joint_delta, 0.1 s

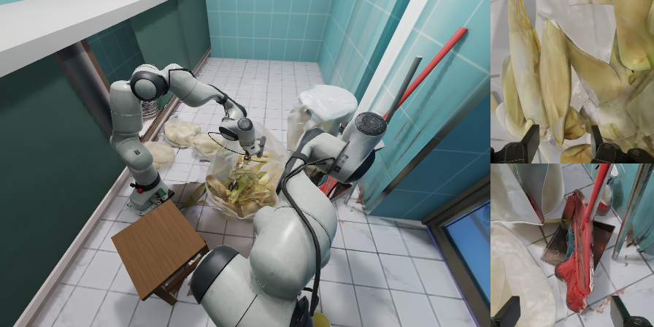R joints -6 -63 -7 -161 -1 126 -9, 353 -442 403, 48 1 -88, -2 -100 -2, 88. L joints -12 19 -32 -126 51 142 -8, 461 17 123, 34 10 -93, -90 -25 -36, 54. Camera -287 -389 983, 58 34 -74, 51 -86 0

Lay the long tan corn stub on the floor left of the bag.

L492497504506515497487499
